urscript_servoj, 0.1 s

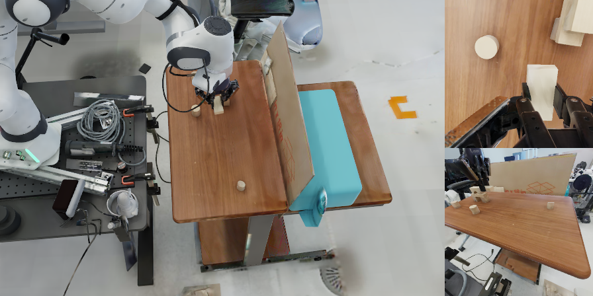R joints 13 22 -6 -120 5 142 83, 577 79 87, -1 2 -100, 98 19 -1, 29. Camera 550 -757 1226, 3 51 -86, 100 -5 0
servoj([0.2266, 0.3903, -0.0975, -2.0914, 0.0921, 2.4756, 1.4443])
rq_move(172)

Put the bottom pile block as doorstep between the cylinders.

servoj([0.3829, 0.3215, -0.1163, -2.2366, 0.0491, 2.5648, 1.7527])
rq_move(254)
